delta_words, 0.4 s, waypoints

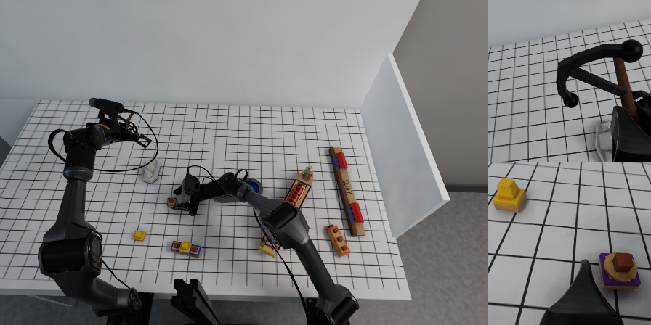R -223 953 453, -87 49 -5, -6 1 100, 55. L -359 701 579, 4 66 75, 97 14 -17, 9. Camera 988, 1 84 54, 100 -2 0

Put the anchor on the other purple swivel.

R right 0 tipaway 0 open 1 L right 99 up 47 near 48 tipaway 7 cw 24 tipleft 11 close 9
